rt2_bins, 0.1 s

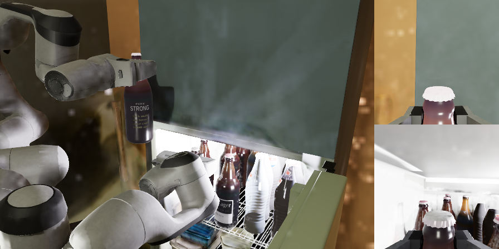R 530 -161 269, 81 59 -3, 59 -81 3, 30. L 351 -124 588, 82 57 9, 57 -82 0, 29. Camera 84 -994 684, 43 85 -31, 89 -45 0

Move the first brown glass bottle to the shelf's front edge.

0 133 139 126 128 131 135 255 128 128 128 128 128 128 255
